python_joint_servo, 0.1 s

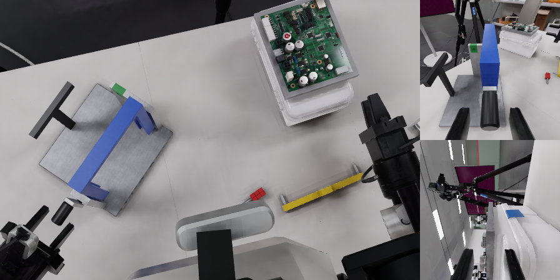R joints 3 -29 5 -59 -11 -55 17, 300 -383 144, 100 9 0, 0 1 -100, 32. L joints 25 21 20 -111 -72 -62 8, 207 259 221, 64 -68 -37, -73 -69 0, 43. Camera 124 -9 1177, 17 -4 -98, -23 -97 0
right.servo_j([0.048, -0.504, 0.079, -1.034, -0.200, -0.952, 0.298])
right.gripper.move(0.032)
left.servo_j([0.435, 0.366, 0.354, -1.931, -1.250, -1.087, 0.132])
left.gripper.move(0.043)

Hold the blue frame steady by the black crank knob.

right.servo_j([0.029, -0.509, 0.080, -1.046, -0.201, -0.911, 0.301])
right.gripper.move(0.028)
left.servo_j([0.431, 0.366, 0.348, -1.933, -1.258, -1.081, 0.128])
left.gripper.move(0.042)
